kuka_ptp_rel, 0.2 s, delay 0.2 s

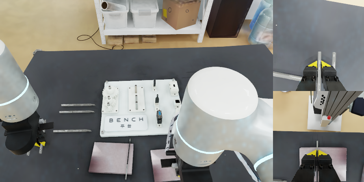R joints 10 -40 12 139 -72 37 -91, 367 -102 23, 0 0 -100, -6 100 0, 2. L joints 24 -22 -13 115 66 34 136, 474 340 12, 0 0 -100, -17 99 0, 8. Camera 182 24 592, 66 0 -75, -1 -100 -1

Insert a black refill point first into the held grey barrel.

R: PTP_REL {A1 2.51, A2 0.74, A3 2.64, A4 -2.71, A5 8.54, A6 -4.57, A7 2.23}
R: GRIP(0.0)
L: PTP_REL {A1 -1.81, A2 1.27, A3 -0.50, A4 -0.34, A5 -3.36, A6 -3.01, A7 -6.66}
L: GRIP(0.0)
